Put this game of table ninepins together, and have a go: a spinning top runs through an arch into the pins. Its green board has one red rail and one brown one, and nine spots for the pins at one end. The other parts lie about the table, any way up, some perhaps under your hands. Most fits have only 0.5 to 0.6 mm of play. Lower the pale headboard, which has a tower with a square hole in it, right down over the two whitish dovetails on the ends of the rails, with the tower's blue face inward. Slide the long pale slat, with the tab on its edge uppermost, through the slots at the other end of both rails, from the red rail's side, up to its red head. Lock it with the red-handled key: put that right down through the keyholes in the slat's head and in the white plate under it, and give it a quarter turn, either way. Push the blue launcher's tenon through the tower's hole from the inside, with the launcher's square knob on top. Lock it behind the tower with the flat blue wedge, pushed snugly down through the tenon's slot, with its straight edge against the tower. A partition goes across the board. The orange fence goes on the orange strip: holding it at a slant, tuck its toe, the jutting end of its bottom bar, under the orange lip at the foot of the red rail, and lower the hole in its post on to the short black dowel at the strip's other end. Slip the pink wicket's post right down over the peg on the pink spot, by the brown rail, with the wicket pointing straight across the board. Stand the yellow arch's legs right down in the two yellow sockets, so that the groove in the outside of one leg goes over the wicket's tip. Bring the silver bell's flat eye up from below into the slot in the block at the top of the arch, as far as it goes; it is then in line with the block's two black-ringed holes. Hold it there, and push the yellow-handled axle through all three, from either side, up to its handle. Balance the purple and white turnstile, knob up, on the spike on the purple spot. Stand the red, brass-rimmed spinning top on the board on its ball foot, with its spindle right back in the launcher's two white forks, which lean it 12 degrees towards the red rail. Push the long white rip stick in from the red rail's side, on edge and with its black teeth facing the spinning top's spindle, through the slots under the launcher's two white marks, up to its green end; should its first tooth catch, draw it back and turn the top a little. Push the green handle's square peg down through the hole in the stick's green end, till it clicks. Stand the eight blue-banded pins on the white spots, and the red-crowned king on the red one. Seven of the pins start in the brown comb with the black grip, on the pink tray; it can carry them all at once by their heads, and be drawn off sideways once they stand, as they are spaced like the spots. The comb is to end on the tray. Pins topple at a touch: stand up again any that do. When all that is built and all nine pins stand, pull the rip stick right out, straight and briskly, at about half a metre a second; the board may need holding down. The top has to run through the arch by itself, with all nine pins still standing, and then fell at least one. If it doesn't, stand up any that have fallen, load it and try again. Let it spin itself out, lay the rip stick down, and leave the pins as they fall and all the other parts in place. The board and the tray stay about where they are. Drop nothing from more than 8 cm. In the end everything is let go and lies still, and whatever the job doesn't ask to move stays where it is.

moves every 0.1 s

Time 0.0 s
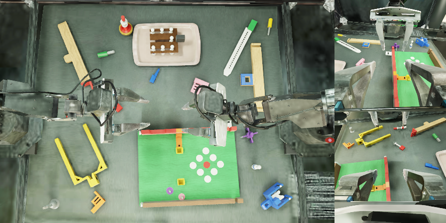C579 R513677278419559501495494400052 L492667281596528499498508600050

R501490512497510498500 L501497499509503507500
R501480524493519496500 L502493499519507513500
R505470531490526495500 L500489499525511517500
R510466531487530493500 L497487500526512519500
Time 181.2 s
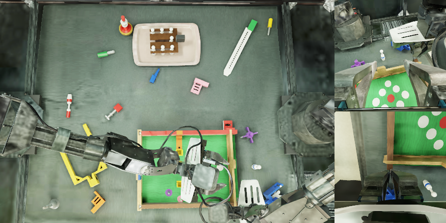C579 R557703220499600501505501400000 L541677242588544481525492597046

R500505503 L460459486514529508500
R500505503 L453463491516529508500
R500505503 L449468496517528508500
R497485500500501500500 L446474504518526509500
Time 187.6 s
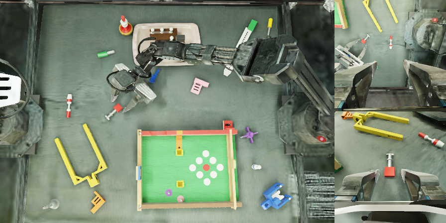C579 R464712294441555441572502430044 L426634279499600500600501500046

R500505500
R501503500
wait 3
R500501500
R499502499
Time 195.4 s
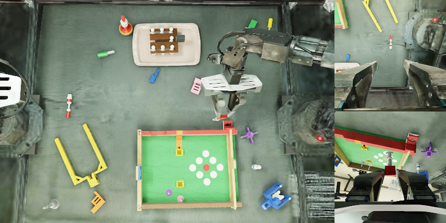C579 R542682280494580441402484489021 L426634279499600500600501500046

R528514495499507485490
R520518496499505488490
R516521497498504490490
R514523497498503491490
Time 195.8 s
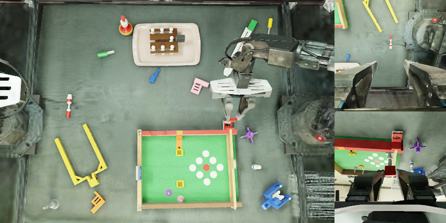C579 R549685279498581441400495495021 L426634279499600500600501500046

R511521498498503492490
R510519497498502492490
R508516499499501493490
R505516499499501494490
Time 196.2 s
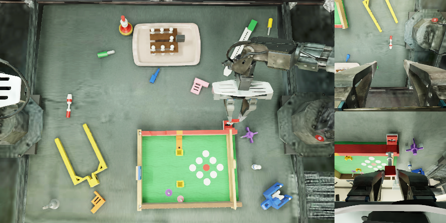C579 R551689279500581441400498498021 L426634279499600500600501500046

R504516499499500496490
R503517499499500496490
R503517499499500497490
R504516498498500497490
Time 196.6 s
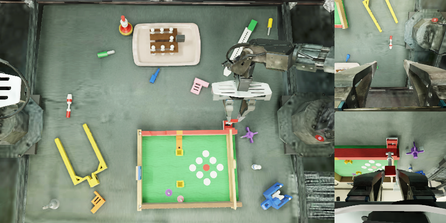C579 R550691279499581442400498499021 L426634279499600500600501500046

R504513498498500497490
R503510498498499496490
R504510498498499496490
R503509498498499496490
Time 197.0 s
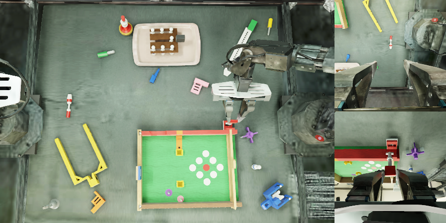C579 R551692279499581442400499499021 L426634279499600500600501500046

R503508499499499497490
R503506499
R503505499
R502503499
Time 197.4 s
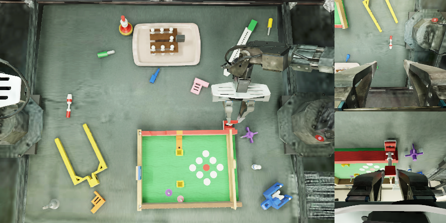C579 R551694279501581441400501499021 L426634279499600500600501500046

hold
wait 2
R500502500499501500490
R501504501
R500506501
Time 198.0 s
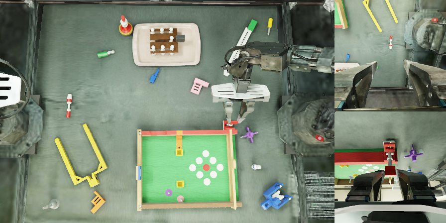C579 R552695279502580440400501499021 L426634279499600500600501500046

R499506501
R499504500
R499502500
hold
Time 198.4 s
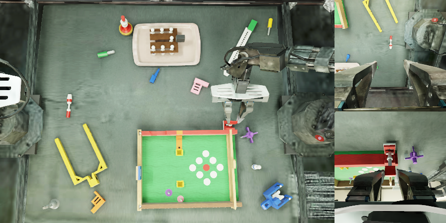C579 R551697279501580440400501499021 L426634279499600500600501500046

hold
hold
R500501500
hold
hold
R499501501
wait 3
R500502500
R500504500
R500504500
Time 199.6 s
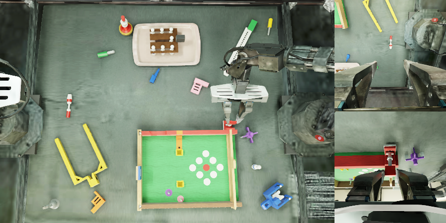C579 R551698279501580440400501499021 L426634279499600500600501500046

R501504500
R501504500
R501505499
R501507499
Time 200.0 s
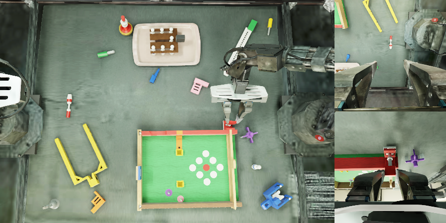C579 R551699279501580440400501499021 L426634279499600500600501500046

R500508499
R500506499
R500504499
R500504499
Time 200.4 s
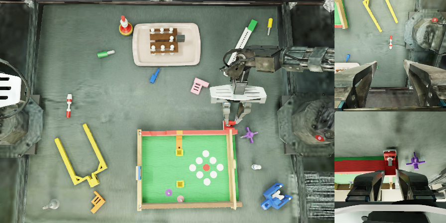C579 R551701279501580440400501500021 L426634279499600500600501500046

R500504500
R500504499
R500502499
hold
R501502499
R500502499
R501502499
R500500500
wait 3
R497499500501492501490
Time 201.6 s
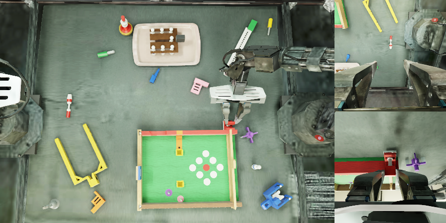C579 R551702279501580440400501499021 L426634279499600500600501500046

R494497500502484501490
R494498499502479501490
R494498500502478501490
R494498500501478501490
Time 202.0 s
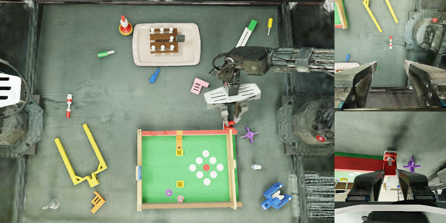C579 R551702279515581443403501476021 L426634279499600500600501500046

R494498500501477501490
R494498500501477502490
R494498499501477502490
R494498499501478501490
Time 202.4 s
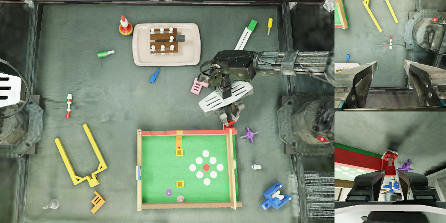C579 R551702279530580449413501451021 L426634279499600500600501500046

R494498499501478501490
R494498499501478501490
R494498499501478502490
R494498498501477502490
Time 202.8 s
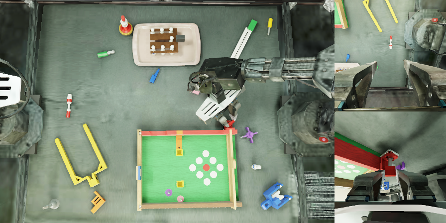C579 R551702279541580457426501433021 L426634279499600500600501500046

R494498498501477502490
R494498498501478501490
R494498498501478501490
R493498498501478502490
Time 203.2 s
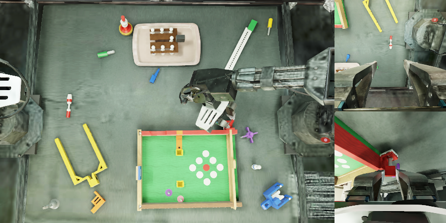C579 R551702279552580471449502414021 L426634279499600500600501500046

R494498497501477502490
R495499497501477501490
R495499497501478501490
R497499497500478501490
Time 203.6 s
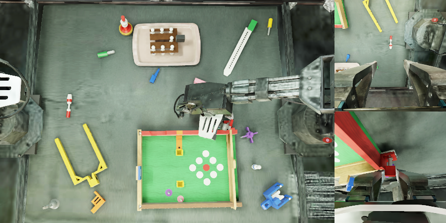C579 R551702279558580486474502403021 L426634279499600500600501500046

R498500497500478500490
R498500498500478500490
R499500499501478500490
R499500499501485500490
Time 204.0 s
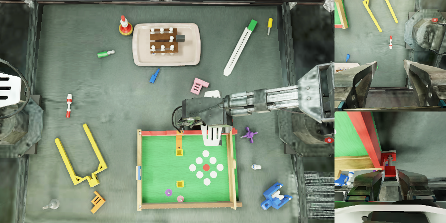C579 R551702279560580501499501400021 L426634279499600500600501500046

R499500499500493500490
hold
hold
hold
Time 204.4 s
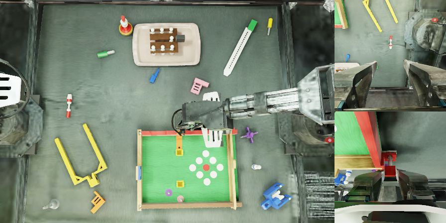C579 R551702279560580503503501400021 L426634279499600500600501500046

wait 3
R499500499500499500514
R499500499500499500509
R499500498500500500506
R498498498
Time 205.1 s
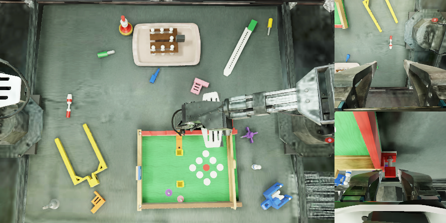C579 R551702279560580503503501400030 L426634279499600500600501500046

R498498499
R498498499
R499498500
R499498500
R498499500
R498499500
hold
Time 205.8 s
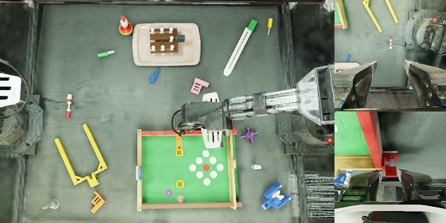C579 R551702279560580503503501400030 L426634279499600500600501500046

hold
hold
R495484500500500502500 L511509492499504502482
R491470500500500503500 L522517484498508503482
R490455500504506506500 L532528473496513503490
